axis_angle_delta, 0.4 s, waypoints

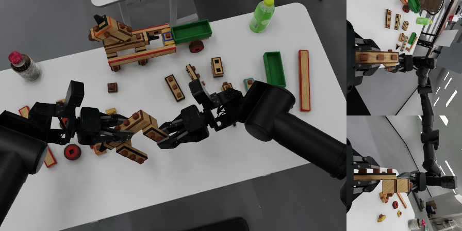R 420 32 200, -14 96 -26, 91 2 -42, 27. L 464 114 222, -20 -89 -41, -92 2 40, 31. Camera 239 46 1045, 27 -7 -96, -25 -97 0

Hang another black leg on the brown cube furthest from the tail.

right position: -0.2 -0.4 0.0; rotation: -0.60 -0.51 -0.61 2.6; gripper: 0.0
left position: -0.4 -0.4 0.1; rotation: -0.45 0.29 -0.85 1.1; gripper: 0.0
